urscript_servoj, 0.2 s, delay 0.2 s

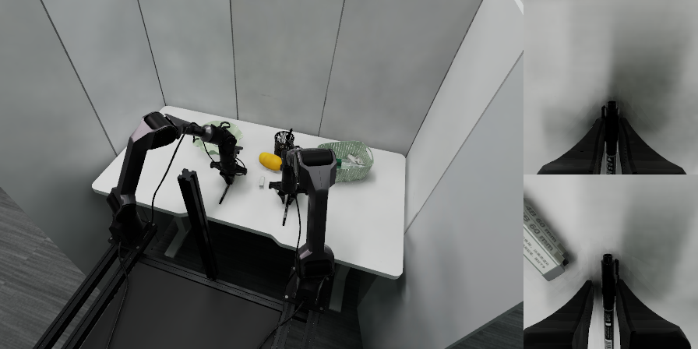R joints 25 115 -64 -2 44 21, 305 -156 13, -2 0 -100, 10 -100 0, 18. L joints -33 122 -78 1 49 -33, 331 89 13, 0 0 -100, 4 -100 0, 11. Camera -412 -293 945, 64 21 -74, 32 -95 0
servoj([0.4438, 2.0077, -1.1112, -0.0349, 0.7707, 0.3595]) # right
rq_move(208) # right
servoj([-0.5781, 2.1285, -1.3659, 0.0258, 0.8579, -0.5844]) # left
rq_move(226) # left

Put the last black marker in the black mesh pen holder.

servoj([0.4308, 2.0090, -1.1090, -0.0415, 0.7448, 0.3663]) # right
rq_move(239) # right
servoj([-0.5946, 2.0657, -1.3389, 0.0577, 0.8411, -0.6132]) # left
rq_move(239) # left
